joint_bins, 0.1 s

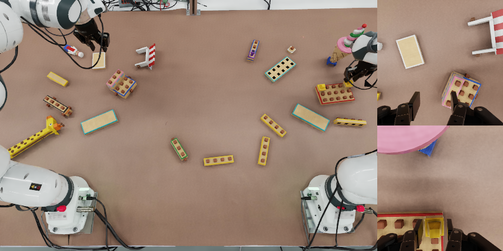R joints -11 21 -11 -127 6 146 -32, 507 -726 55, -4 -1 -100, 13 -99 1, 39. L joints -12 12 0 -114 1 125 -2, 580 417 201, -1 0 -100, -18 -98 0, 50. Camera -89 23 1038, 35 1 -94, 0 -100 -1

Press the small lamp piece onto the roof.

128 127 128 128 128 127 128 110 128 128 128 128 128 128 128 141
